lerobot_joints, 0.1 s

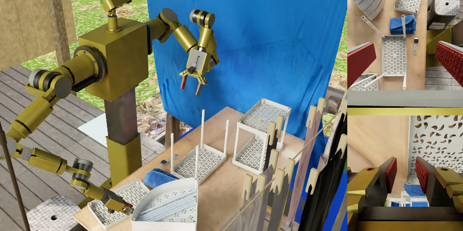R joints -86 18 -146 111 86 -23 -57, 370 -382 51, 22 58 -78, -94 34 -2, 28. L joints -145 -99 128 -116 -65 127 3, 359 104 417, -3 -42 -91, -100 7 -1, 80. Camera 1217 -1297 1401, -46 68 -56, 83 56 0
{"right_j1.pos": -86.1, "right_j2.pos": 18.5, "right_j3.pos": -146.2, "right_j4.pos": 110.8, "right_j5.pos": 85.6, "right_j6.pos": -22.8, "right_j7.pos": -57.2, "right_grip.pos": 34, "left_j1.pos": -144.6, "left_j2.pos": -99.2, "left_j3.pos": 127.6, "left_j4.pos": -115.7, "left_j5.pos": -65.2, "left_j6.pos": 126.5, "left_j7.pos": 2.6, "left_grip.pos": 97}

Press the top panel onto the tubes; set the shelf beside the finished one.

{"right_j1.pos": -86.7, "right_j2.pos": 19.5, "right_j3.pos": -146.2, "right_j4.pos": 109.5, "right_j5.pos": 85.8, "right_j6.pos": -22.5, "right_j7.pos": -58.1, "right_grip.pos": 36, "left_j1.pos": -144.2, "left_j2.pos": -99.2, "left_j3.pos": 127.9, "left_j4.pos": -116.2, "left_j5.pos": -65.1, "left_j6.pos": 126.6, "left_j7.pos": 2.4, "left_grip.pos": 100}
